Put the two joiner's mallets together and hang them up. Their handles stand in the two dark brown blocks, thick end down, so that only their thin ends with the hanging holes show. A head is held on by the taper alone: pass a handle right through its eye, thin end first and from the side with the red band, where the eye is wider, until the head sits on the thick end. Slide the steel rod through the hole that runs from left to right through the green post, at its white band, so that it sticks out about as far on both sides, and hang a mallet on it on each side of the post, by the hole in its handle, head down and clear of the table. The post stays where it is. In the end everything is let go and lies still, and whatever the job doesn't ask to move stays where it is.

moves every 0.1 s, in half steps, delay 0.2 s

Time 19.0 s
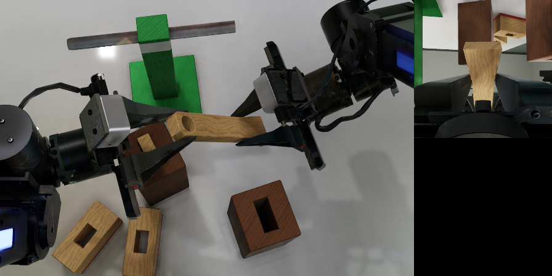C574 R508660298414542472531500405031 L496640295595506531469500595045

L500502496498502500510
L500500496
L500500496
L500500496
L489498493
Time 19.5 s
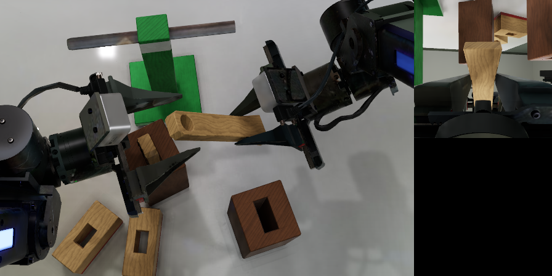C574 R508660298414542472531500405031 L495640295595506532468501595065

L475498489
L457500484500500502505
L448500481500498504505
L446518472495490510500
L451536467488482517500
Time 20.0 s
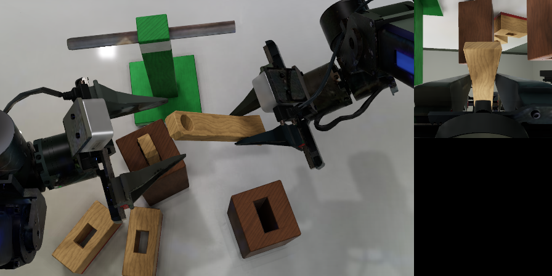C574 R508660298414542472531500405031 L489640292594507532468501595069

L446558460479472526500
L438570458476464534500
L434580457472464539500
L436582457470464541500
L438582458465468545500
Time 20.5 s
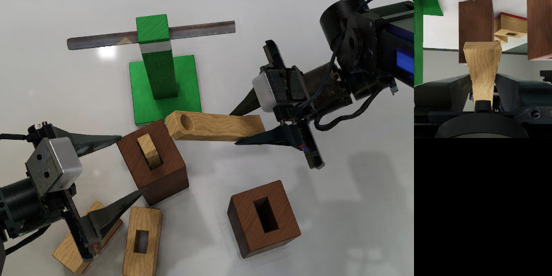C574 R508660298414542472531500405031 L475652283582532548448507585070

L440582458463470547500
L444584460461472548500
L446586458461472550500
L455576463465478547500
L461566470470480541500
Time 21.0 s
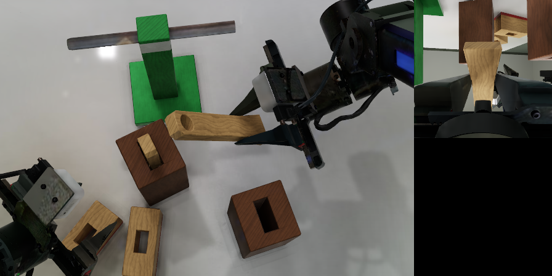C574 R508660298414542472531501405031 L462671273551571549427506568070

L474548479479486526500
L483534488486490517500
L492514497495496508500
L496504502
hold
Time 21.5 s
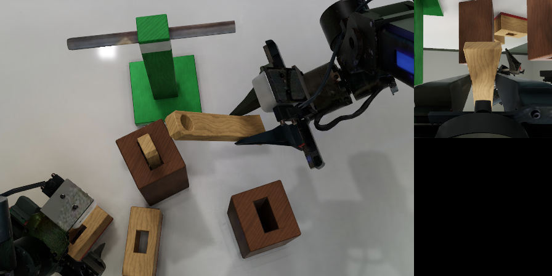C574 R508660298414542472531501405031 L457682268531586540420500560070

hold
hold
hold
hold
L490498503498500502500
